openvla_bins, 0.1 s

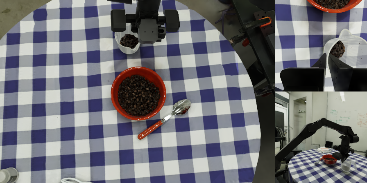R 13 -169 877, -11 39 91, -99 3 -13, 2. Camera 903, 0 -23 -97

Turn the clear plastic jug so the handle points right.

127 129 131 128 128 128 0
